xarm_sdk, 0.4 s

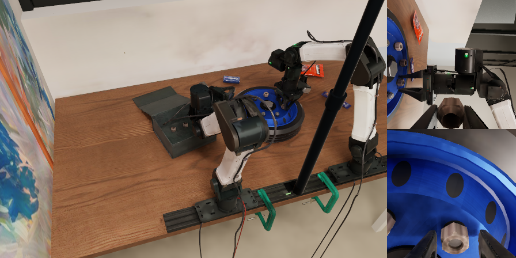R 328 -126 93, -3 0 -100, -99 -15 3, 34. L 316 127 230, 51 -86 -2, 3 -1 100, 20. Camera -487 511 912, 68 -21 -70, -29 -96 0
right.set_servo_cartesian([327.6, -126.0, 93.5, 178.4, 0.1, -81.2])
right.set_gripper_position(301)
left.set_servo_cartesian([315.9, 127.2, 230.3, 91.3, 1.3, 30.9])
left.set_gripper_position(178)

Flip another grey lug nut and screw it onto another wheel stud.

right.set_servo_cartesian([325.4, -124.7, 133.0, 195.8, 7.7, -71.1])
right.set_gripper_position(460)
left.set_servo_cartesian([287.0, 85.1, 231.7, 90.8, 1.1, 23.1])
left.set_gripper_position(84)
